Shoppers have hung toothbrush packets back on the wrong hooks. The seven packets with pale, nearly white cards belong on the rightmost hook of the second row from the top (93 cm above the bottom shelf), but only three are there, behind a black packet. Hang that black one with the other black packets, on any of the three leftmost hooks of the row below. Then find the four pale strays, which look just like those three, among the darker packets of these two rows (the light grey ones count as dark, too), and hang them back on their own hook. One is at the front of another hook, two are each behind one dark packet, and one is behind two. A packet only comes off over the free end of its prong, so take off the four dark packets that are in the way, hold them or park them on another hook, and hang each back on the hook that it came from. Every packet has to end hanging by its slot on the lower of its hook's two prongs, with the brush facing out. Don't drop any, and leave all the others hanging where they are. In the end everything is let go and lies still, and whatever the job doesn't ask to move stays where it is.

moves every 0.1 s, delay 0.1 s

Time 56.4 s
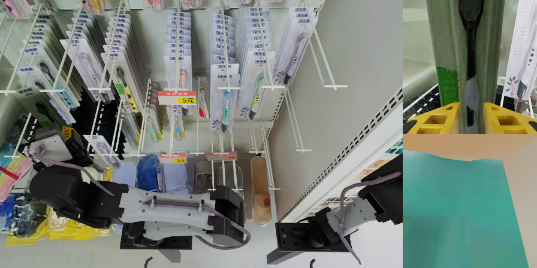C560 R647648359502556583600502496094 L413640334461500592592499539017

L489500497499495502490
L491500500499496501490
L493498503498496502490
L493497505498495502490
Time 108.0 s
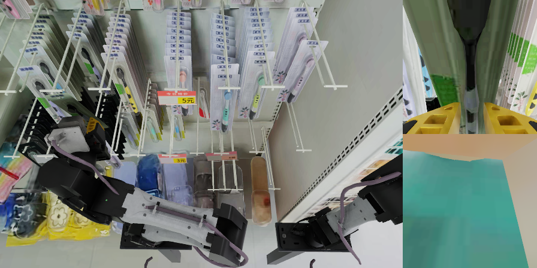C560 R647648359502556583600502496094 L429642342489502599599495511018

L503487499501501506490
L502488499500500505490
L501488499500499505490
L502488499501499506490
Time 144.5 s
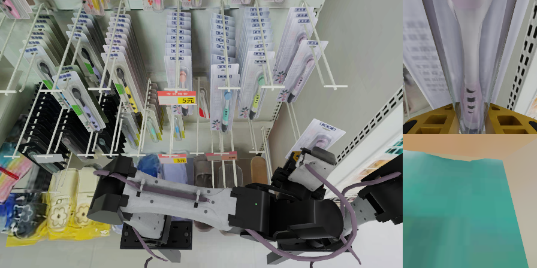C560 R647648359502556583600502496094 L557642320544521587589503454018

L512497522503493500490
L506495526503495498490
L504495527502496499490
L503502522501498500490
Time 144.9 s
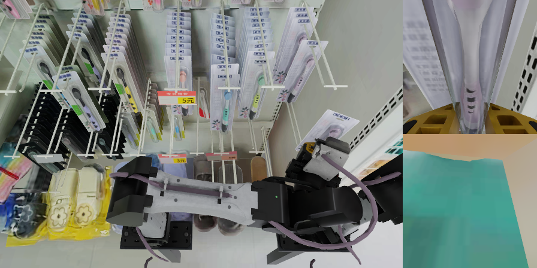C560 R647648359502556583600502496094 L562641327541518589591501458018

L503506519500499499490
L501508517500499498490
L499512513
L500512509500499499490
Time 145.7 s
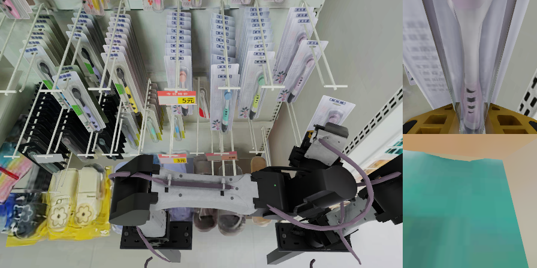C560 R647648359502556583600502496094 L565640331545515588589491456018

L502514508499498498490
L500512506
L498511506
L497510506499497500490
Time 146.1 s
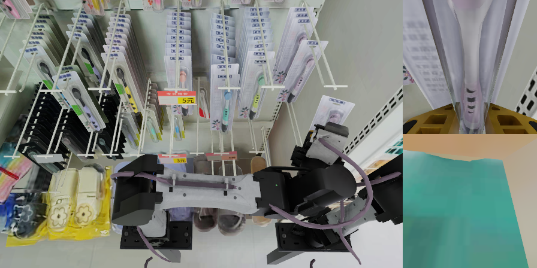C560 R647648359502556583600502496094 L566641332546515588589489456018

L497510506499497500490
L497510506500497500490
L498509505500497501490
L498506503
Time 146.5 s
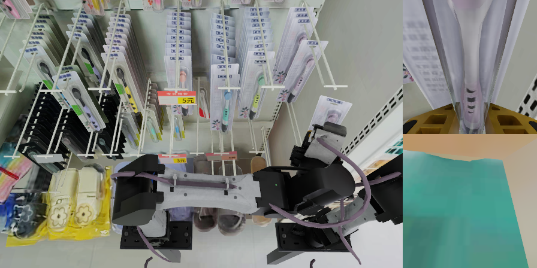C560 R647648359502556583600502496094 L566643333545515588589488457018

L498502502
L497499502
L497499501
L498500501
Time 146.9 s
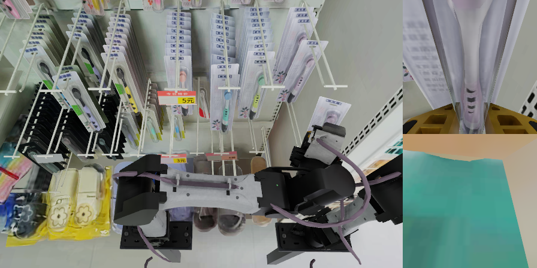C560 R647648359502556583600502496094 L566644333544515589590488458018

hold
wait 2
L499500502
L498500505500499500490
L498500505
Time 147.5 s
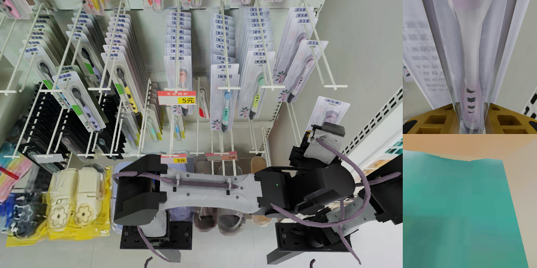C560 R647648359502556583600502496094 L565644335542515589591489459018

L499500506
L499500506500500501490
L499499506
L500499506500501502490
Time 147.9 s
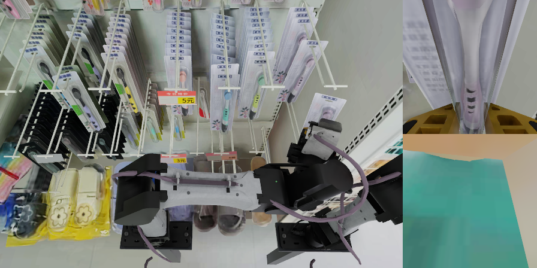C560 R647648359502556583600502496094 L564644337540516590592489461018

L500499506
L501499505501501502490
L501498505501502503490
L501498505501502503490
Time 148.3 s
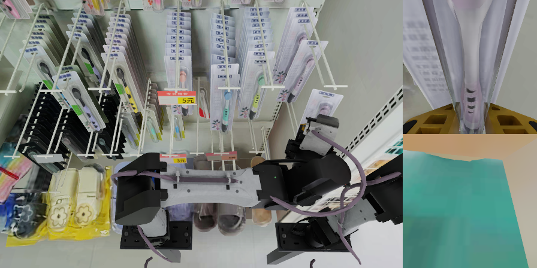C560 R647648359502556583600502496094 L563644339538516591592491463018

L501498506501502503490
L501498506501502503490
L501498506501502503490
L502498503500502502490
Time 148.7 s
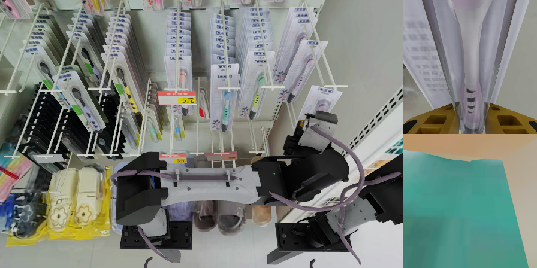C560 R647648359502556583600502496094 L562645342537516592593494464018

L502498503500502502490
L502498504501502503490
L502497504
L502497504501502502490
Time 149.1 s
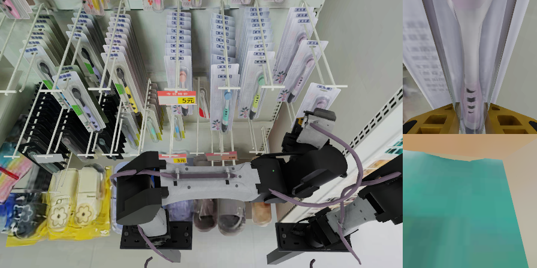C560 R647648359502556583600502496094 L561645344535517592594496465018

L502497504501502502490
L503497503501502502490
L502497504501502502490
L502497505501502502490
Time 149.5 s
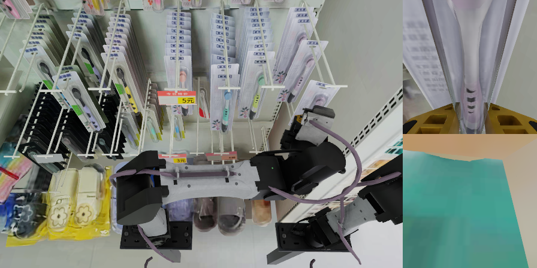C560 R647648359502556583600502496094 L561645345534517592594498465018

L502497505501502502490
L500500500500500500490
hold
hold
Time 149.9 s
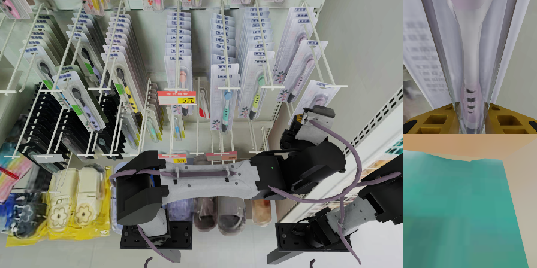C560 R647648359502556583600502496094 L561645345534517592594498465018

hold
L502499498500501500490
L504499495500503500490
L504498495
L506498492500504500490
L507497490500505500490
L507497490500505500490
L506497491500504499490
L506497492500504500490
L506497493500504500490
L505497493500504500490
L505497493500504500490
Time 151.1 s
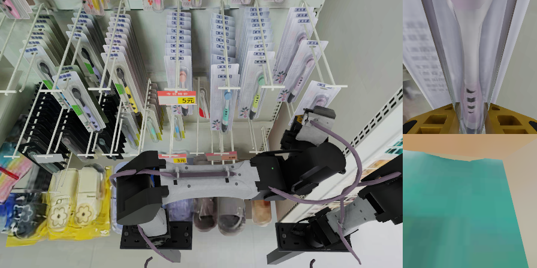C560 R647648359502556583600502496094 L561645345535517592593498464018

L504497494500503500490
L503497496
L501496498
L500496500
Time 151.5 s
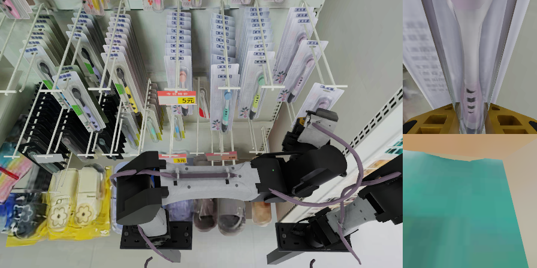C560 R647648359502556583600502496094 L562645343537518591593499462018

L500496500
L500496500
L500496500
L500496500
L500496500
L500496500
L500496500
L500497500
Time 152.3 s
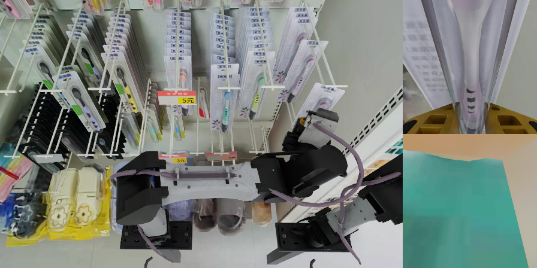C560 R647648359502556583600502496094 L562645343538518591593499462018

L499498500
hold
L498499503
L498499505501500501490
L497500507501499502490
L497500508
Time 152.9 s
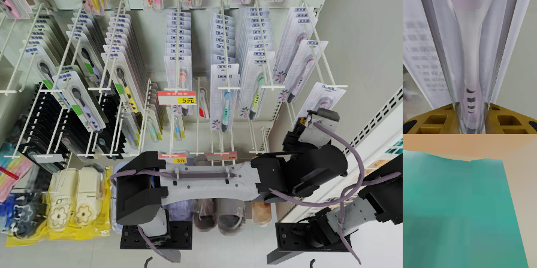C560 R647648359502556583600502496094 L562645343538518591592500462018

L496500510501499502490
L495500512501499503490
L494500512501498503490
L495500512501498503490
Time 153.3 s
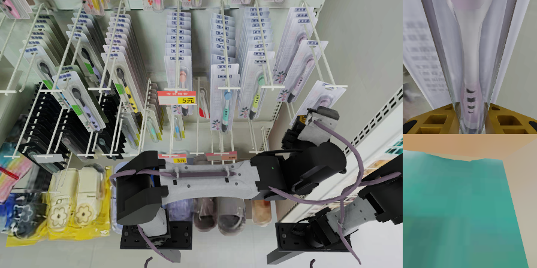C560 R647648359502556583600502496094 L561645345536518591593503462018

L495500511
L494500512
L496500510
L496500507
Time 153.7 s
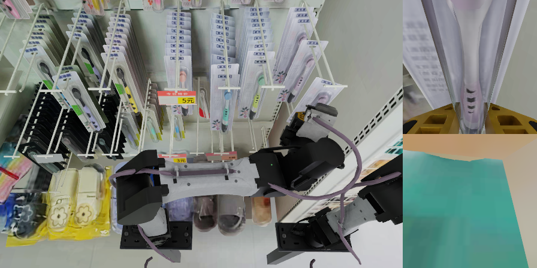C560 R647648359502556583600502496094 L560645348535518592593505464018

L497500505
L497500505
L497500505
L497499505
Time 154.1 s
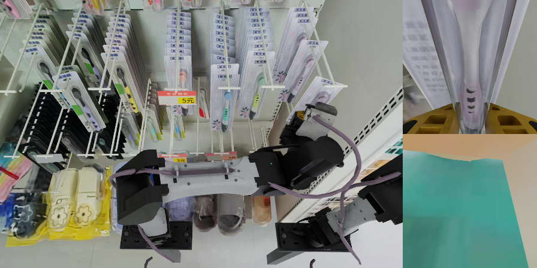C560 R647648359502556583600502496094 L560645348535518592593505463018

L497500503
L498500502
hold
hold
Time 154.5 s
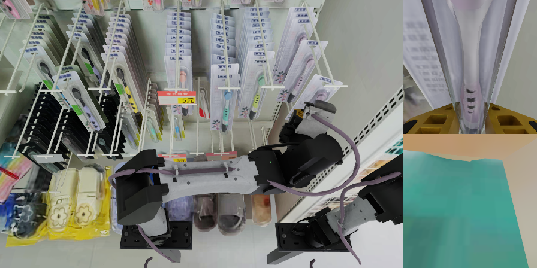C560 R647648359502556583600502496094 L560644349535518592593505464018

L499502500
L499503499
L499503500
L499503500
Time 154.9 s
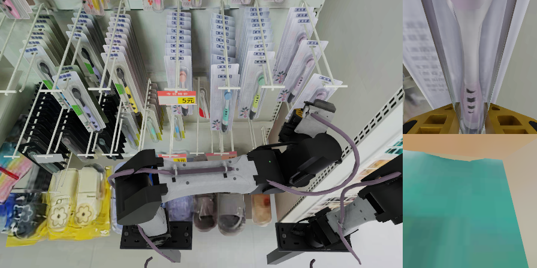C560 R647648359502556583600502496094 L560644349535518592593505464018

L500502500
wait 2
L499501503499497500490
L497501506498494499490
L496500514497489497490
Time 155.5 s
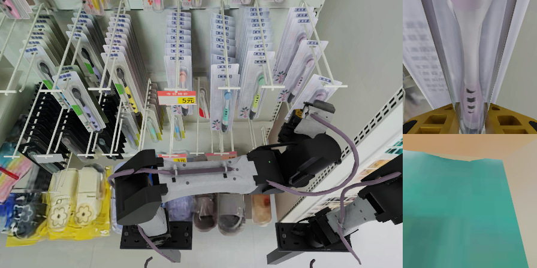C560 R647648359502556583600502496094 L559645349534519592593506464018

L496499522496484494490
L500499528496482494490
L502501527496482494490
L503501524497484495490
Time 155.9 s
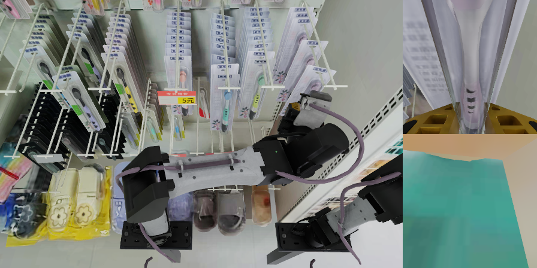C560 R647648359502556583600502496094 L557645356521523595597504478018

L503499516499488494490
L503499514500491496490
L503501513500492498490
L503502514499492500490
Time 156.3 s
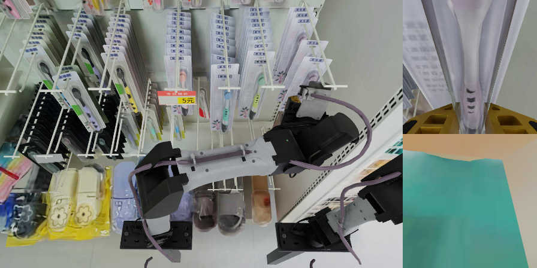C560 R647648359502556583600502496094 L557644361512525596599501487018

L503503513499492500490
L504503512500493500490
L504502512501493500490
L504503512500493501490
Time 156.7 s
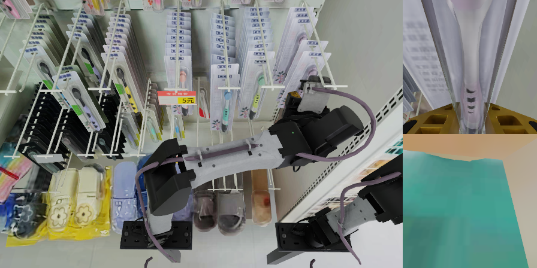C560 R647648359502556583600502496094 L558644364508526596600502491018

L504504509500495501490
L504503506501496499490
L503503504501497499490
L504503504501497500490
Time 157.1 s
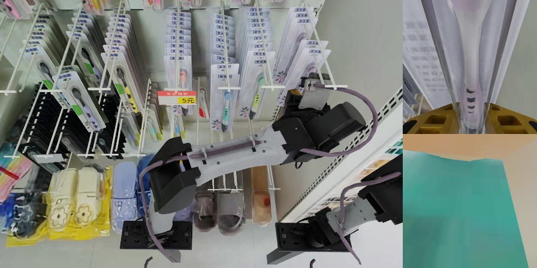C560 R647648359502556583600502496094 L558645365506527596600502493018

L504503504501497500490
L504503504501497500490
L503503503
L501501502
hold
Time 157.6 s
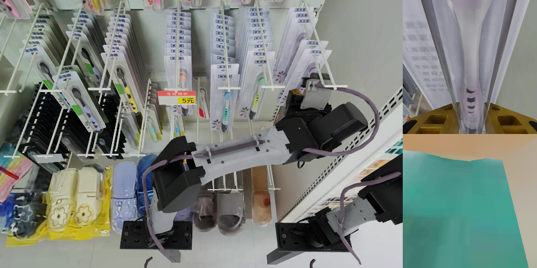C560 R647648359502556583600502496094 L559645366504526597600502495018

hold
hold
hold
L500501500500500500514
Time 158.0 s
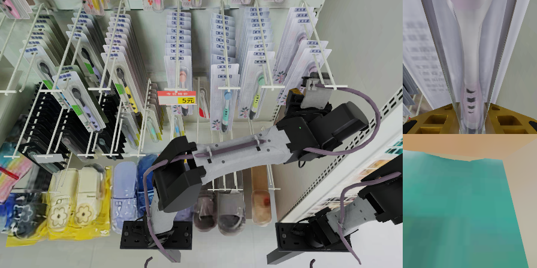C560 R647648359502556583600502496094 L558645366504526597600502496018

L500501500500500500514
L500501500500500500512
hold
hold
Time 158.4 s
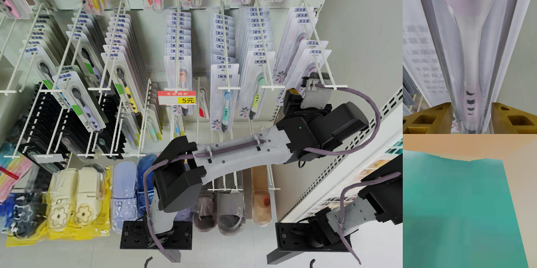C560 R647648359502556583600502496094 L558645366504526597600502496030

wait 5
L501501491500503501500
L502501483501506503500
L503502468502512504500
L501496456503516504500
L499488458503516503500
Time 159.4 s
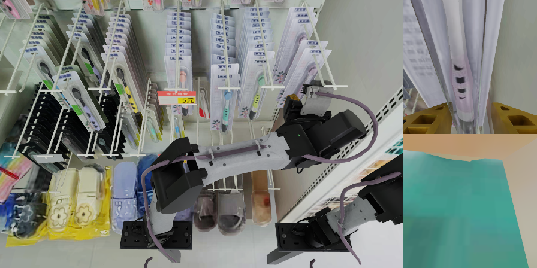C560 R647648359502556583600502496094 L560649360510524596599504489031

L498485458504517501500
L500490457504518501500
L501495458504518503500
L492494458505516503500
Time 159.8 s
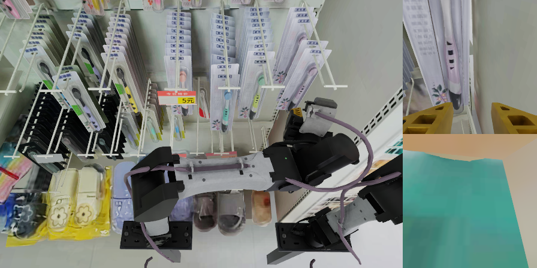C560 R647648359502556583600502496094 L561646346527519594596502472030

L482493460506513501500
L480492467505510501500
L472490474505506501500
L464493478505503501500
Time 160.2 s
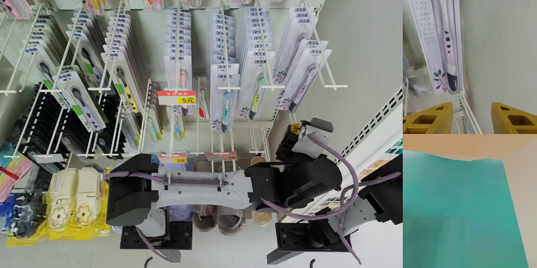C560 R647648359502556583600502496094 L556645337536515592593503464031

L457493478505502500500
L468492484504501499500
L467493487504501500500
L463497487505501501500
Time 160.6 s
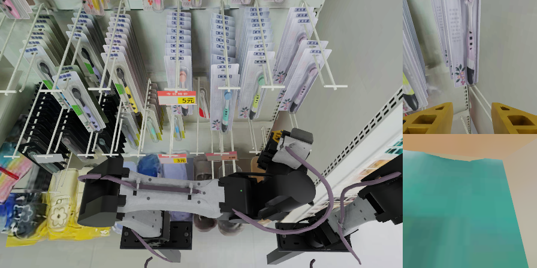C560 R647648359502556583600502496094 L545643332536510593593503463031

L456498486505501502500
L466496490504501501500
L466497496504500501500
L464501501504500503500
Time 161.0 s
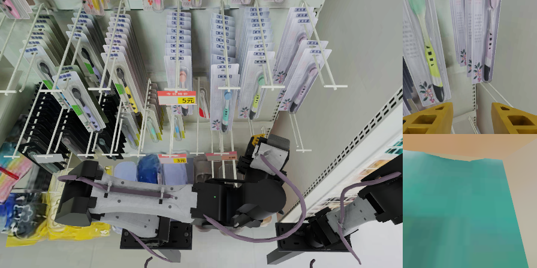C560 R647648359502556583600502496094 L532642330536506593593503464031

L457501502504501503500
L469499501503501502500
L470501505503499501500
L469505510503496502500
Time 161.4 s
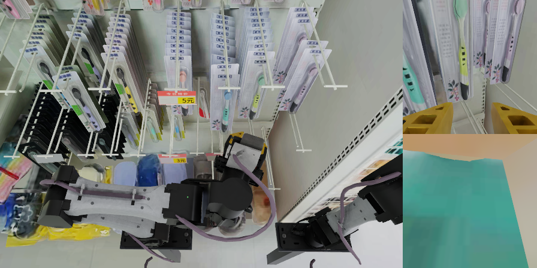C560 R647648359502556583600502496094 L521641331534503594594502466031

L464505514503495501500
L469501516503491499500
L477502518502487500500
L490506519501487503500
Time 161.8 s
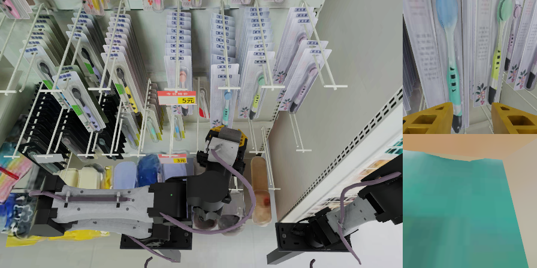C560 R647648359502556583600502496094 L511640336524499597597497476031

L497507519500488504500
L500505512500493504500
L501501510500495502500
L498495509501495499500
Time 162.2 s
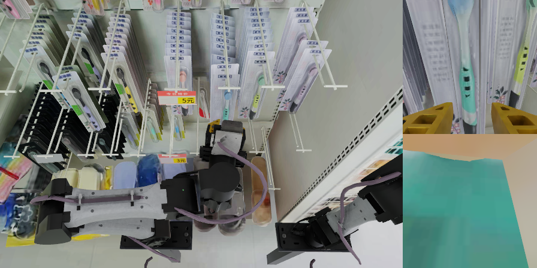C560 R647648359502556583600502496094 L511643342512501599599503488031

L498494510501495499500
L499493506
L499492505501498499500
L500492506501498499500
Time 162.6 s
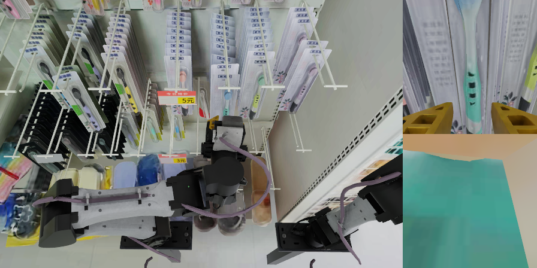C560 R647648359502556583600502496094 L510643345506500600600502494031

L499493508501497500500
L500493508501497500500
L500493505
L500493502
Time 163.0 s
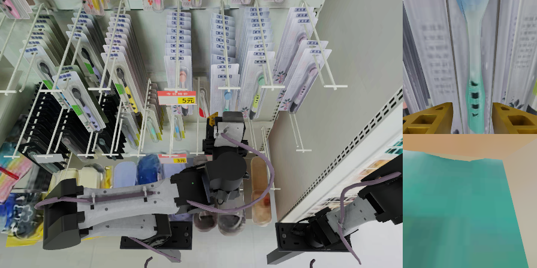C560 R647648359502556583600502496094 L510643348501500600600502499031

L500493500
L501492500
L501493500
L501493500
L501494499
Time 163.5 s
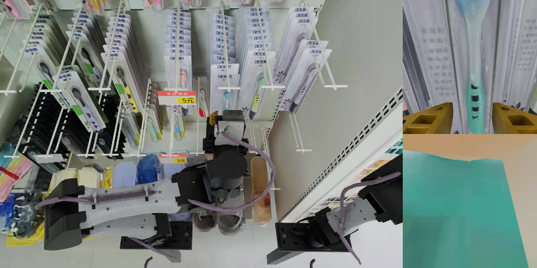C560 R647648359502556583600502496094 L510642348501500600600502499031

L501496499
L500497499
hold
hold
